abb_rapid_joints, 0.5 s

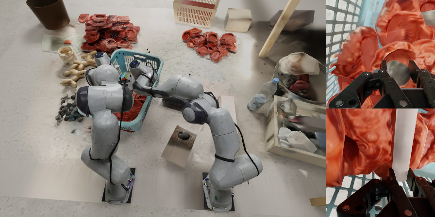R joints 24 56 32 -62 -41 110 140, 608 188 120, 15 -12 -98, 98 13 14, 24. L joints -27 24 42 -114 -22 131 -156, 589 429 143, 1 -1 -100, 4 -100 1, 40. Camera -199 13 1167, 53 4 -85, 6 -100 -1
T_ROB_R: MoveAbsJ [23.9,56.2,32.3,-61.6,-40.8,110.5,140.1], vmax, fine, tool0;
T_ROB_R: g_MoveTo 24.1;
T_ROB_L: MoveAbsJ [-26.7,23.6,41.5,-114.5,-21.8,130.7,-156.3], vmax, fine, tool0;
T_ROB_L: g_MoveTo 40.3;

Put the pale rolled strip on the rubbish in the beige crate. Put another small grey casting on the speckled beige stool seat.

T_ROB_R: MoveAbsJ [26.7,55.1,33.4,-52.0,-39.0,100.9,136.6], vmax, fine, tool0;
T_ROB_R: g_MoveTo 0.4;
T_ROB_L: MoveAbsJ [-30.5,24.8,45.9,-114.0,-24.4,128.8,-154.5], vmax, fine, tool0;
T_ROB_L: g_MoveTo 0.5;
